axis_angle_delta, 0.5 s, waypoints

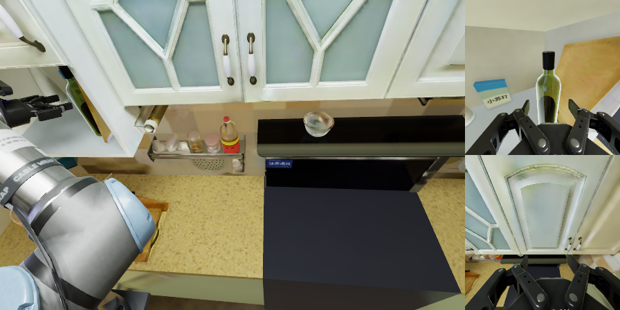R 370 -528 1194, 84 1 -55, 1 -100 0, 87. L 593 656 853, 81 -48 -34, -51 -86 0, 86. Camera -2 -1 1292, 64 14 -76, 9 -99 -11

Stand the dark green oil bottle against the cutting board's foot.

right gripper: 8.8
left position: -1.4 1.6 -1.1; rotation: 0.63 0.76 0.13 0.2
